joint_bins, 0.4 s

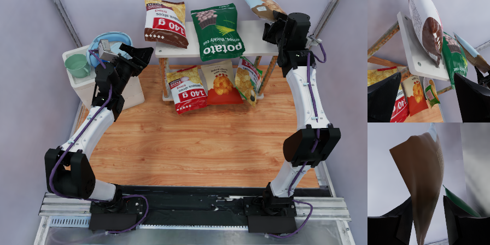R joints 2 103 114 -21 10 108, 556 -279 454, 97 -14 -18, -14 30 -94, 42. L joints -9 81 64 25 10 -53, 456 178 385, 94 -31 13, -29 -55 79, 82. Camera -166 13 953, 51 2 -86, 2 -100 -2

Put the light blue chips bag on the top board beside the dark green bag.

129 114 84 159 130 127 108 128 128 128 128 127 129 255
